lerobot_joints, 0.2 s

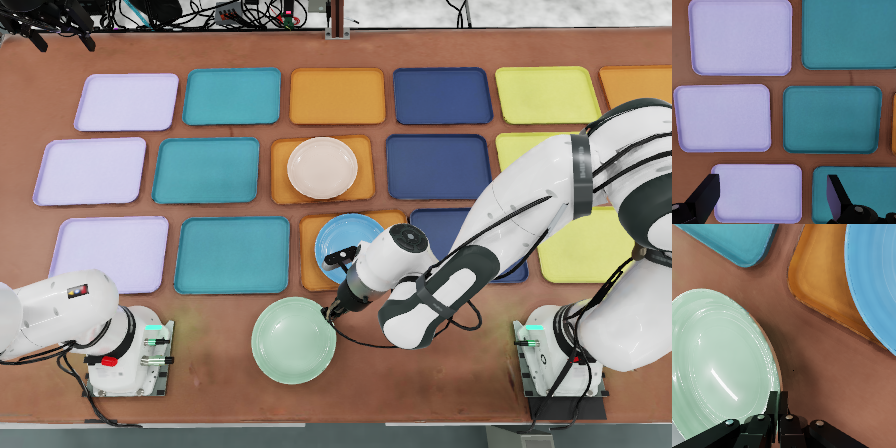R joints 27 28 54 -144 20 181 22, 36 28 63, -26 41 -87, 45 -75 -49, 5. L joints 20 -11 -18 -106 -2 95 1, 499 534 436, 0 1 -100, 2 -100 -1, 89. Camera -102 10 1043, 36 1 -93, 0 -100 -1
{"right_j1.pos": 27.5, "right_j2.pos": 27.6, "right_j3.pos": 53.7, "right_j4.pos": -143.8, "right_j5.pos": 20.4, "right_j6.pos": 181.2, "right_j7.pos": 22.4, "right_grip.pos": 5, "left_j1.pos": 19.6, "left_j2.pos": -10.8, "left_j3.pos": -18.0, "left_j4.pos": -105.8, "left_j5.pos": -2.3, "left_j6.pos": 95.0, "left_j7.pos": 1.4, "left_grip.pos": 99}

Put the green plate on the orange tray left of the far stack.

{"right_j1.pos": 27.5, "right_j2.pos": 26.8, "right_j3.pos": 53.8, "right_j4.pos": -144.0, "right_j5.pos": 20.9, "right_j6.pos": 181.0, "right_j7.pos": 22.4, "right_grip.pos": 0, "left_j1.pos": 19.6, "left_j2.pos": -10.8, "left_j3.pos": -18.0, "left_j4.pos": -105.8, "left_j5.pos": -2.3, "left_j6.pos": 95.0, "left_j7.pos": 1.5, "left_grip.pos": 100}
